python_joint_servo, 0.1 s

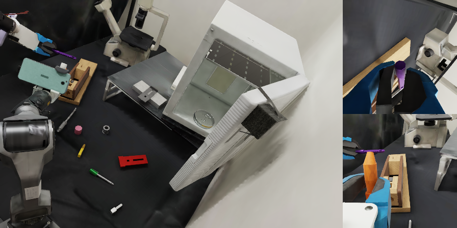R joints 57 89 -42 48 -36 105, 389 62 163, 87 41 -27, 42 -91 -4, 21. L joints 17 101 -78 -36 36 74, 540 280 119, 76 -19 -62, 65 28 71, 14. Camera -174 -509 867, 74 13 -66, 47 -80 37
right.servo_j([0.993, 1.553, -0.728, 0.845, -0.626, 1.826])
right.gripper.move(0.021)
left.servo_j([0.297, 1.766, -1.358, -0.636, 0.621, 1.299])
left.gripper.move(0.014)

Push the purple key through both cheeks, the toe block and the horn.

right.servo_j([0.998, 1.558, -0.739, 0.828, -0.646, 1.807])
right.gripper.move(0.003)
left.servo_j([0.306, 1.799, -1.319, -0.686, 0.586, 1.351])
left.gripper.move(0.000)
